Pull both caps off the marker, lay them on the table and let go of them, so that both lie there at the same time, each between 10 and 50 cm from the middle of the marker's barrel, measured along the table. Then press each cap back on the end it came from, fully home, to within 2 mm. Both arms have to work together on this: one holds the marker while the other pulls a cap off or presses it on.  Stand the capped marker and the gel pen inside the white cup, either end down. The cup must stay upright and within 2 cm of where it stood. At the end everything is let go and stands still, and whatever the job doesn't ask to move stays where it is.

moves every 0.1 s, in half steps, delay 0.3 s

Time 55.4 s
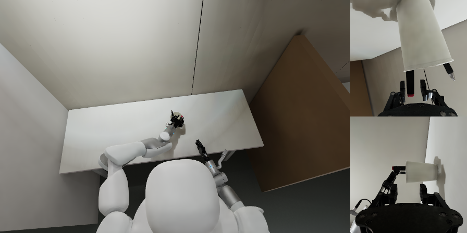C561 R533784360456500590500400500035e592749234 L508773399539545580416483551028e434693304

L470442434500500500506e429458473
L478456453e444474477
L486470470
L495484487
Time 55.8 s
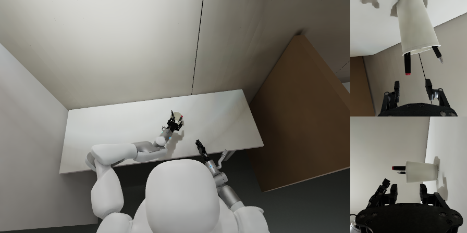C561 R533784360456500590500400500035e592749234 L502764388539545580416482551048e424685302

L498494496
hold
hold
hold
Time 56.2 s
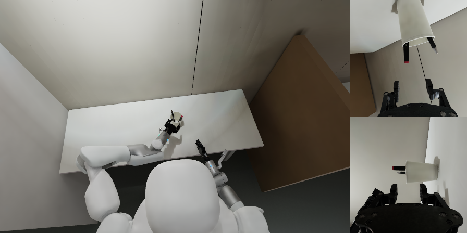C561 R533784360456500590500400500035e592749234 L500759383539545580416483551049e417681299

hold
hold
hold
hold
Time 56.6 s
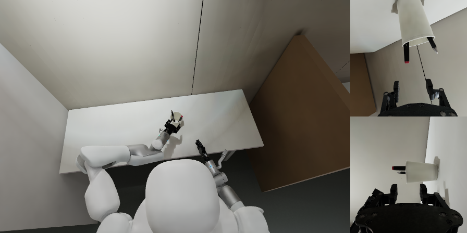C561 R533784360456500590500400500035e592749234 L500759382539545580416483551049e417681299

hold
hold
hold
hold
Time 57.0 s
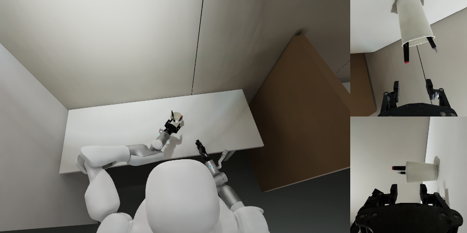C561 R533784360456500590500400500035e592749234 L500759382539545580416482551049e417681299

hold
hold
hold
hold
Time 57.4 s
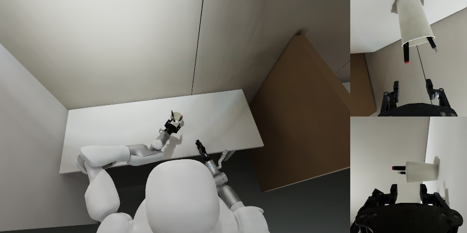C561 R533784360456500590500400500035e592749234 L500759382539545580416482551049e417681299

done
